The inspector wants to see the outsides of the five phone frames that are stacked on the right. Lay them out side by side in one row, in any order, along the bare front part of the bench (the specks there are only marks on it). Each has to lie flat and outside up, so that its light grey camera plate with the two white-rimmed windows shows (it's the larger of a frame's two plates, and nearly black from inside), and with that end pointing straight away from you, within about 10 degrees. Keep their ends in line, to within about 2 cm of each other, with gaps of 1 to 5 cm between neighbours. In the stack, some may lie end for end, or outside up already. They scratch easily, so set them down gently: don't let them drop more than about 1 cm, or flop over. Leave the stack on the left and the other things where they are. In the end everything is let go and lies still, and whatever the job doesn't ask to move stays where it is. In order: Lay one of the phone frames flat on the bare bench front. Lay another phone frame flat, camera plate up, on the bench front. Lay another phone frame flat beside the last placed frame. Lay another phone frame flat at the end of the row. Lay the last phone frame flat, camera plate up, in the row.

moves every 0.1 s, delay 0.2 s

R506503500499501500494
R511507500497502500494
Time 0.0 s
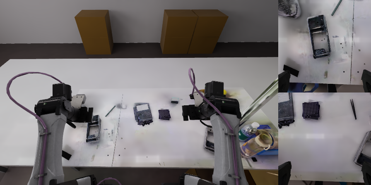C546 R567637344499588548600499503090 L429640341499590544600500503090

R527517500494505499488
R539527501490508499488
R556539500486511500488
R565546501483512500488
R572549500482512501488
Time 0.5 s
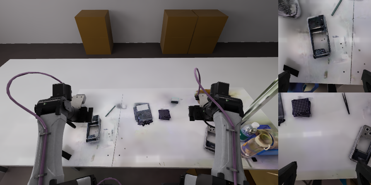C546 R578643344504591540600499492071 L429640341499590544600500503090

R574549500482511501488
R575547500483511502488
R576542501484511502488
R575541501485511503488
R572543499485511505488
